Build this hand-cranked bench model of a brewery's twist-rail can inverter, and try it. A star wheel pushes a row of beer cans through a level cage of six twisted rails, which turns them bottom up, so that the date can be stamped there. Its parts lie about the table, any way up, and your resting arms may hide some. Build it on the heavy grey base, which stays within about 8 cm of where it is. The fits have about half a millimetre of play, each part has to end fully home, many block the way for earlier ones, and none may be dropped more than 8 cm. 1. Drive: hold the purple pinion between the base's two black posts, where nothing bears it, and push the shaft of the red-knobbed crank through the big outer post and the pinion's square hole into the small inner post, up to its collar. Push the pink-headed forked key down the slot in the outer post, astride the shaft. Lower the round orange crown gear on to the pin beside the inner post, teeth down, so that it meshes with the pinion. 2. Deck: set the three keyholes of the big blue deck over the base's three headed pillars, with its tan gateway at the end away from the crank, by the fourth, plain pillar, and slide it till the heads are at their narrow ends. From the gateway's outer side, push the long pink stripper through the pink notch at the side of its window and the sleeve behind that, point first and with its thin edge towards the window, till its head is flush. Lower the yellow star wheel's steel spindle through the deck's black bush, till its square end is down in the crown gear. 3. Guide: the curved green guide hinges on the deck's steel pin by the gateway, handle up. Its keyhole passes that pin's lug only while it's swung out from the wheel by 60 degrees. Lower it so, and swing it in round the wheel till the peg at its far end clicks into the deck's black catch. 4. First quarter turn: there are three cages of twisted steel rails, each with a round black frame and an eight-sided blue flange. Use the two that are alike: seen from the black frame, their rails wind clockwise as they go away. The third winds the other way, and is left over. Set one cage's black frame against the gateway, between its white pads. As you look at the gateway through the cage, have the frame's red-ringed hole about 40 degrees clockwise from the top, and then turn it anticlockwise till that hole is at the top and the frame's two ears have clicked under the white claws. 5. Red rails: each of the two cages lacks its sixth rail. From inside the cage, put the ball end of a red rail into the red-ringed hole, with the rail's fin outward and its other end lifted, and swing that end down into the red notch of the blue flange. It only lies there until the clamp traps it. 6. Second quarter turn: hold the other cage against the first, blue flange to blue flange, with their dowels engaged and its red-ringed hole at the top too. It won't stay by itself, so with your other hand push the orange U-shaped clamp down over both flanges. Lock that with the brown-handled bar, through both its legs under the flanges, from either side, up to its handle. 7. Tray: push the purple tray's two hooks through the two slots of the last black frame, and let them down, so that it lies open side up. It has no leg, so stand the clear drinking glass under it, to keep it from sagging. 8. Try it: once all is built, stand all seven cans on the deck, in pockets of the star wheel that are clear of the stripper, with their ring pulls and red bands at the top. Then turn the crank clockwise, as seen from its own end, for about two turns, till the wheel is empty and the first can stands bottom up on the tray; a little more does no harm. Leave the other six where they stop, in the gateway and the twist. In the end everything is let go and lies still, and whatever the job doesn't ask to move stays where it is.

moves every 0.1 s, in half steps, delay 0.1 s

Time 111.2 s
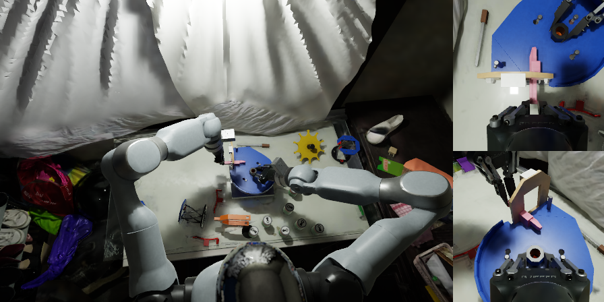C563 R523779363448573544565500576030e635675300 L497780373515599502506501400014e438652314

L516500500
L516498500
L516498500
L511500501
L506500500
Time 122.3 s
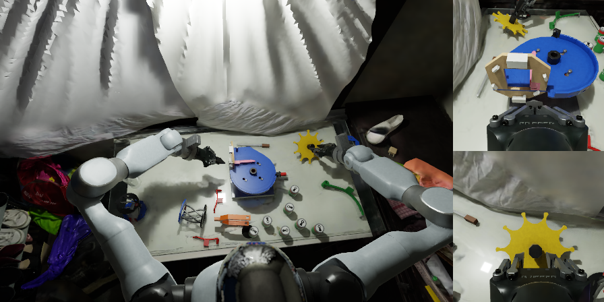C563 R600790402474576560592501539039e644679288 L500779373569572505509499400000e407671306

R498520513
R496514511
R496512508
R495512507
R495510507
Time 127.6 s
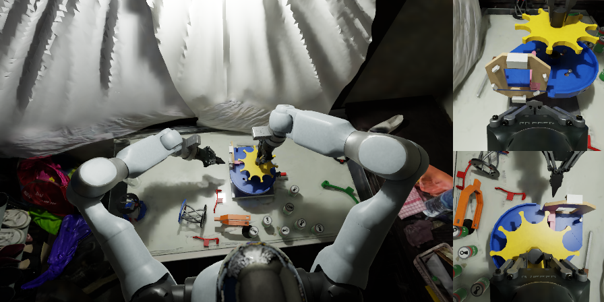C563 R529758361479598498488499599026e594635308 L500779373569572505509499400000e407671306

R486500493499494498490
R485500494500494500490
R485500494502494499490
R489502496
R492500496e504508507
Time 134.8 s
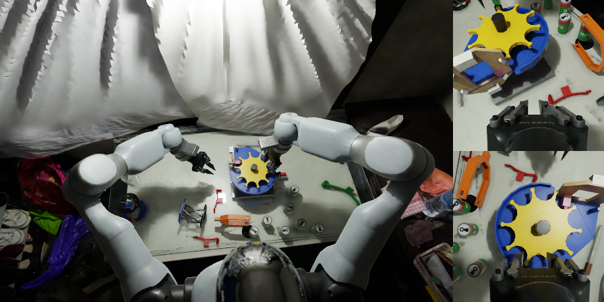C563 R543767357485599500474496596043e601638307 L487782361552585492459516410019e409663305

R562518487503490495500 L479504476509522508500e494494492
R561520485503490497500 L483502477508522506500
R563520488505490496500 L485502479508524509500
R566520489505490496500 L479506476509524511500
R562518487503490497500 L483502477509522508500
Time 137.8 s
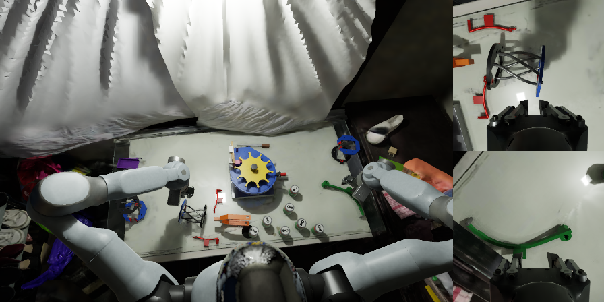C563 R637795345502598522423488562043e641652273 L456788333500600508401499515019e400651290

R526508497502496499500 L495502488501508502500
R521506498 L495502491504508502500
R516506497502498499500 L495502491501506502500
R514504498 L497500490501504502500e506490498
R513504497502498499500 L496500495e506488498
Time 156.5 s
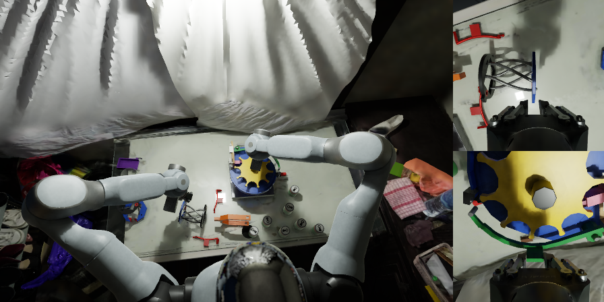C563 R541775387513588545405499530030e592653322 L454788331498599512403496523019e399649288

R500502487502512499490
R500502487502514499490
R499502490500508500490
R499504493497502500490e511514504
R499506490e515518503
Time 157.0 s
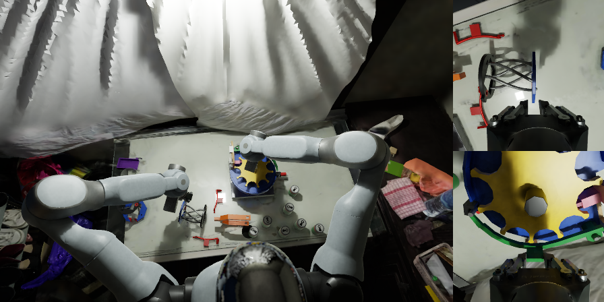C563 R541774385518588544408500538030e589654322 L454788331498599512403496523019e399649288

R499506490
R499506490
R499506490
R499506490
R499506490
R499506490
R499506490
R499506490
R499506490 L498518501
R499506490 L497534503
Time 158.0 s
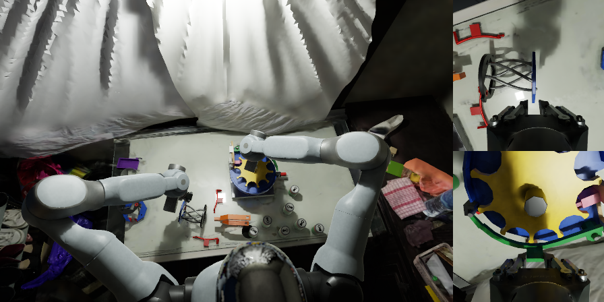C563 R541774385518588544408499539030e591656323 L454789331499599512403496524019e399650288

R499506490 L497532503
R499506490 L498526504
R499506490 L498522504
R499506490 L497520503
R499506490 L498516504
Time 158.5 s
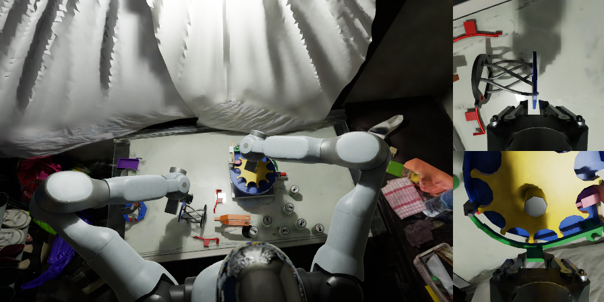C563 R541774385518588544408499539030e591656323 L454796331499599511403496524019e400654292

R499506490 L498514504
R499506490 L498514504
R499506490 L498510504
R499506490 L500508503
R501506492 L500510503
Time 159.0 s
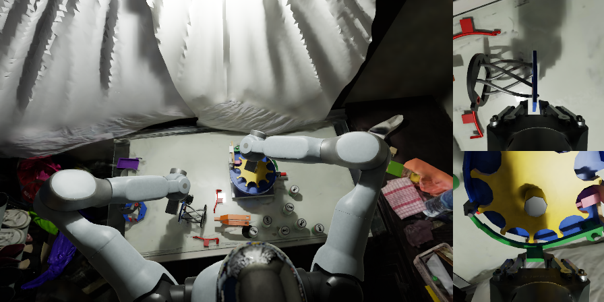C563 R541774385518588544408499539030e591656323 L454799331499599511403496523019e401656294

R501506492 L500508503
R499506490 L500504503
R499506490 L498500504500500500481
R499506490 L500500503500500500481
R499506490 L498500501500500500489
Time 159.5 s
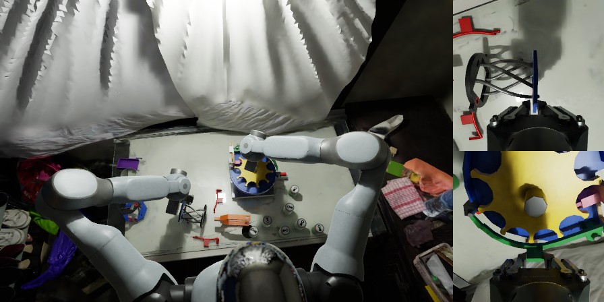C563 R541774385518588544408499539030e591656323 L454800331499599511403496523009e401656294

R501506492 L498500501500500500495
R501506492 L498500501500500500495
R499506490 L498500501500500500495
R499506490
R499506490
R499506490
R501506492
R501506492
R499506490
R499506490
R499506490
R501506492497498500514 L498472501503500500495
R501506492497498500508 L498442501
R493480480497498500505 L489426499516506491495
R489450475 L473428496530510485495
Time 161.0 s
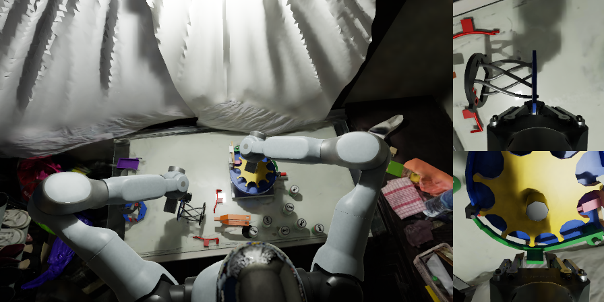C563 R541774382518589542408501538037e593655321 L451790334500598518403496525006e394656282

R476440481503492513500 L470436483530510483495
R470448486505484525500e575490465 L479438481531512481495
R474462491505480530481e588504462 L484442493534508482495
R469472495506480532481 L493446498534504482495e462556346
R473476496506480532487 L505452512534502482495e505470410
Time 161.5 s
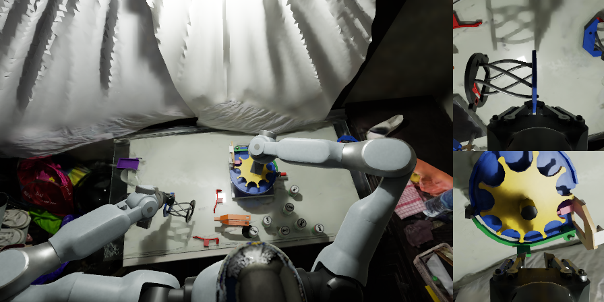C563 R534764378497589546405484527026e605653315 L443776333514589543405500531006e374666245

R473476496506478532500 L498450523538498486495e523430441
R475474498506480532500 L502462521535494486495
R473474496504480533500 L514472522534494487495
R473476496504480533500 L520476530532492489495
R477478498506480532500 L528478536534492487495
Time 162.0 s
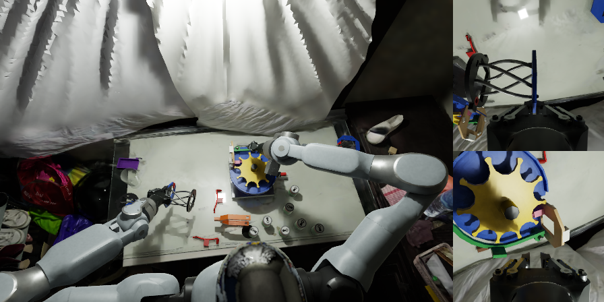C563 R525759378463581546411455506018e622659306 L444765342522567571404501528006e376663233

R475478498506480532500 L536484540535490489495
R476480497503480531500 L538490542533488490495
R479480500503482531500 L546492548533486490495
R480478504505482530500 L545494556533484493495
R491488505503490519500 L528500534519490495495
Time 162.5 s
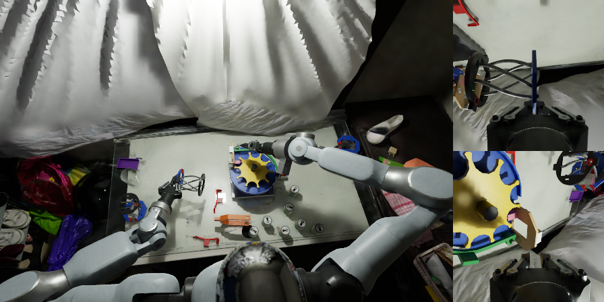C563 R515752376430561537430430486018e633668300 L454760356516536592401500517006e373701235

R494490505503492516500 L528506534515490496495
R483482501505486522500 L536502548523486499495
R488488505504488520500 L540508542520488496495
R491490505503490519500 L536512543520486499495e573624515
R486486502503488519500 L538512549521486500495e583620521
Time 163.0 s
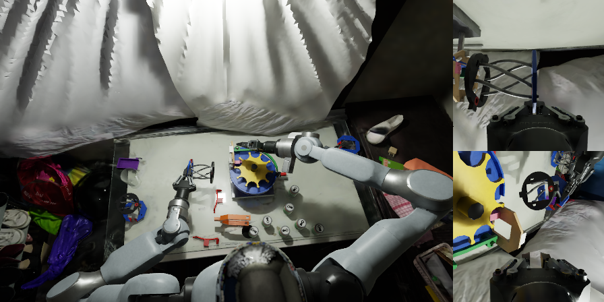C563 R511749376418549531444420478018e635673299 L462761365508521598400499508006e383735237

R487488503503488519500 L540516545517488499495
R494494505502494512500 L519510529511490501495
R497498505502496509500 L517506523508492501495
R493492501503492510500 L518502524511492501495
R494494502502494509500 L519502523510494499495
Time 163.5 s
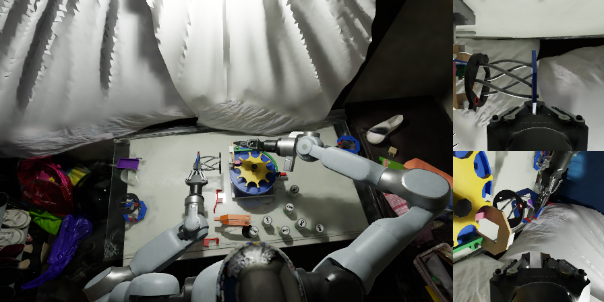C563 R507747376410536524458414471018e634677301 L470764374498507600400498498006e400755242

R497496505501496507500 L514504520507494499495
R497496503501496507500 L509500516508494501495
R498498501 L509498514507496499495e511506525
R498498501503498503500 L506500510e503500526
R497496503501496504500 L509496511506498500495
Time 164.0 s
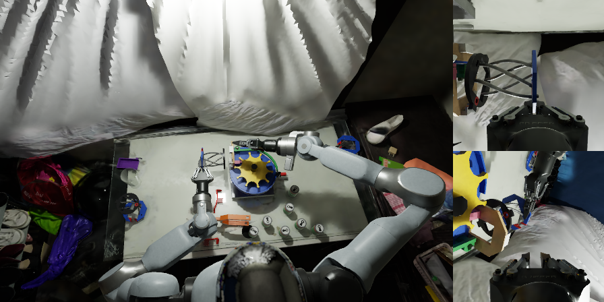C563 R506746376407531521463412470018e633679303 L473765378494502600400498494006e406760246

R500498503 L506498510506496500495
R500496503503498503500 L508500509
R498496501 L504496507504498499495e498494525
L501494504e492490522
L500496503
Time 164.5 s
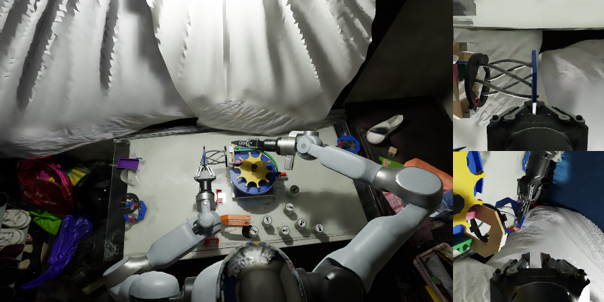C563 R505745376406529519466411468018e633680303 L475765380492498600400498492006e408761250

hold
L497496500
L497496500
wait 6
L505500503
L511502504
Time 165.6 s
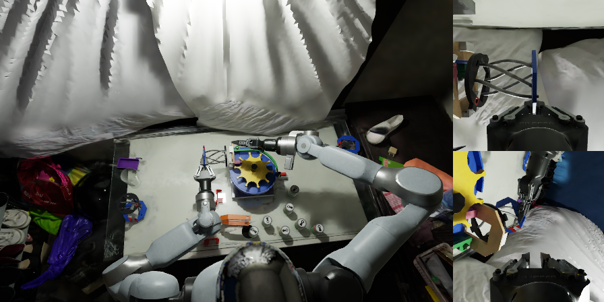C563 R505745376406529520466411468018e633680303 L475765380492498600400498492006e407760251

L514504504497500500495
L511504504e497494521
L507502502e493492519
L504498502
L502504499
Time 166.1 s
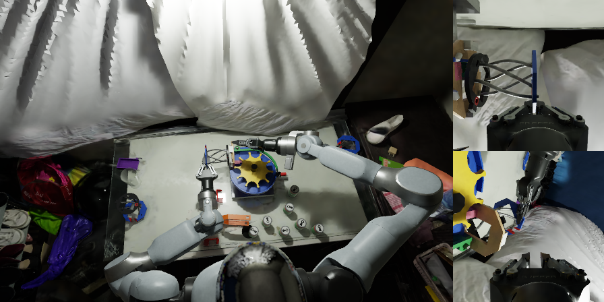C563 R505745376406529520466411468018e633680303 L477765381492499600400498492006e408760254

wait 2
L502504499
L502506499
L500504500
Le494494505
Le494494505
hold
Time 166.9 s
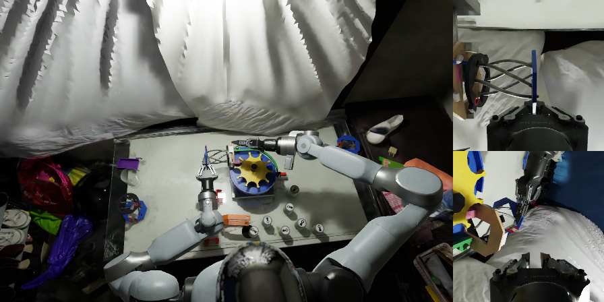C563 R505745376406529520466411468018e633680303 L477765381492499600400498492006e408760255

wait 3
L503500500
L506500500
L508500501
L511500501e499494514
L513498500e497494518
L514498501
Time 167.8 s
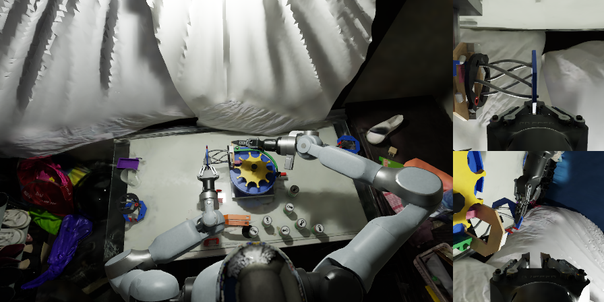C563 R505745376406529520466411468018e633680303 L479765381492499600400498492006e408760257

L511502501
L513502502
L514500501500502500495
L517500501500504500495
L500500500500500500495
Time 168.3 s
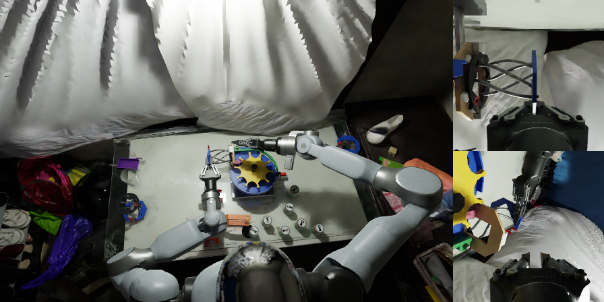C563 R505745376406529520466411468018e633680303 L480765381492499600400498492006e409760259

L500500500
hold
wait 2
L504502505487500500495
L505502509473502499495
L506502510469502497495
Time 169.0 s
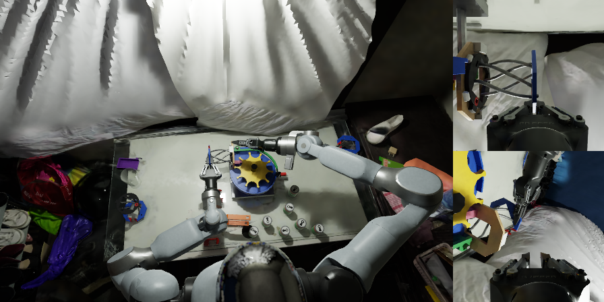C563 R505745376406529520466411468018e633680303 L481766381492505600400498492006e410760260

L505502509471502496495
L505504509469500497495
L505504509469500497495
L505504509471502496495e531514518
L505504509471502496495e535514520
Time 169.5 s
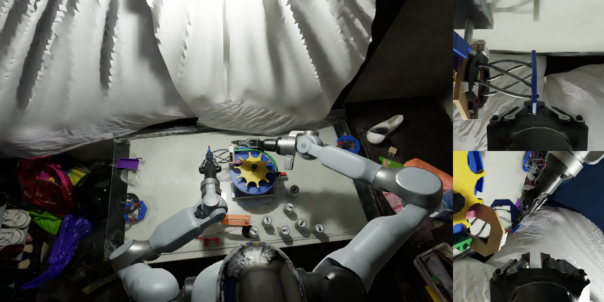C563 R505745376406529520466411468018e633680303 L481767384492533594400498493006e413760266

L503506510471500496495
L503506510469502497495
L503508510469502497495
L503508510469500497495e512474561
L502510509469500497495e501460570
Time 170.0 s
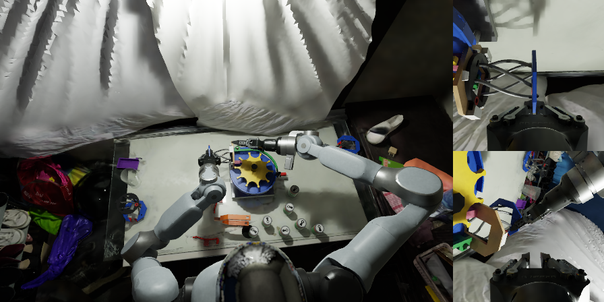C563 R505745376406529520466411468018e633680303 L481769386494561579400499493006e419757276

L503508510470502499495
L502506506483500499495
L500502506e469444531
L503502503e494490505
L503502503
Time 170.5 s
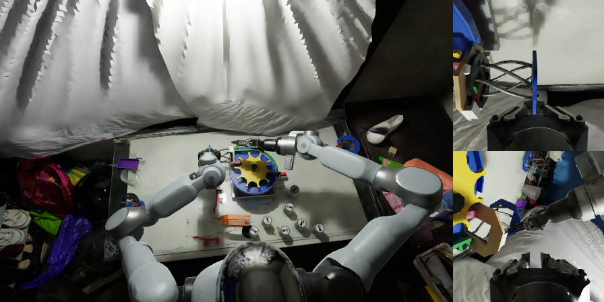C563 R505745376406529520466411468018e633680303 L481770386494571571400498494006e411741291

L501504502
L501504502
L503502503
L503502503
L501504502500500500514
L501504502500500500508
L503502500500502500505
hold
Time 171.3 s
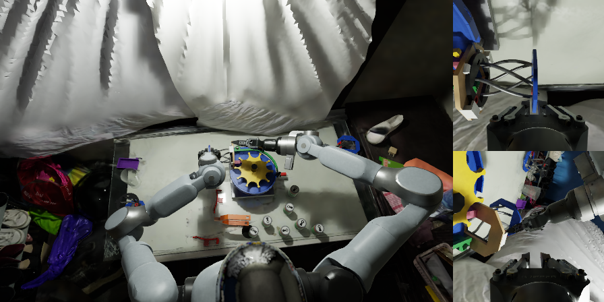C563 R505745376406529520466411468018e633680303 L481770387494571571400499494014e410740291

hold
hold
L503480479
L505460459
L507444440498500507500e447280571
L511448423492500512500e481246574
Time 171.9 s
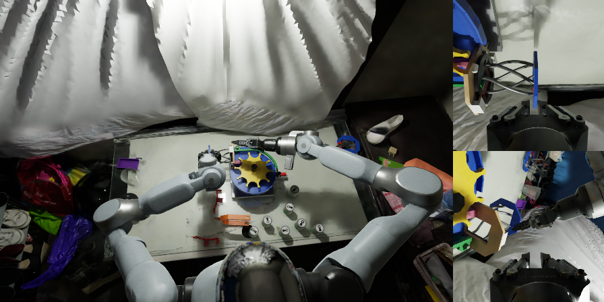C563 R505745376406529520466411468018e633680303 L482765381494572570400499493014e405724297

L511470423486500514505e514294554
L513498429482500513505
L510518434479498510500
L509530445475498505500e528446518
L506544451473496502500e524470513
